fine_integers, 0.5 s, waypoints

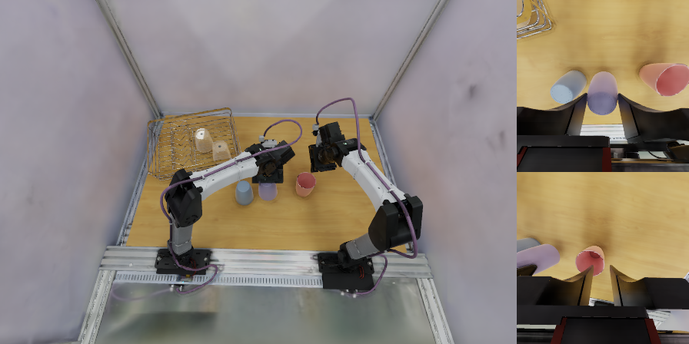R 325 -200 159, 45 13 -88, 18 -98 -6, 34. L 280 -7 142, 47 -2 -88, 2 -100 3, 62. Camera -170 16 945, 52 1 -86, 3 -100 0
32451,-19979,15938,-29463,-2548,-7181,3364,28037,-690,14162,30211,356,7500,6230

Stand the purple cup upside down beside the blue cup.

31425,-20614,14478,-29920,-3023,-6296,3446,27976,102,11754,30817,277,7577,2112
